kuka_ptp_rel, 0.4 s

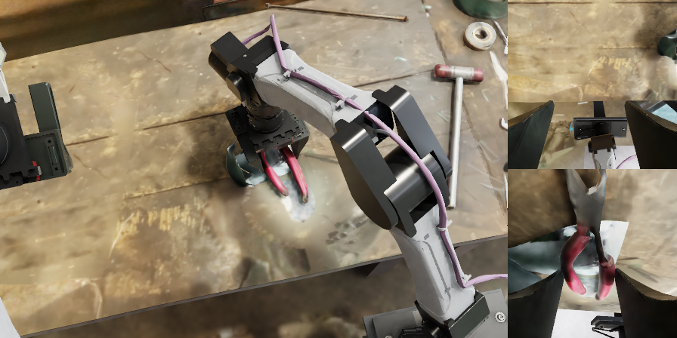R joints 29 127 99 -63 -1 17, 333 -33 19, -2 0 -100, 21 -98 0, 63. L joints 11 85 111 -87 6 10, 273 274 307, 48 -1 -88, -1 -100 1, 87. Camera 3 10 856, 36 0 -93, -18 -98 -7

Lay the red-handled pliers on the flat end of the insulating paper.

R: PTP_REL {A1 0.01, A2 -0.17, A3 -0.53, A4 0.32, A5 0.00, A6 0.01}
R: GRIP(76.1)
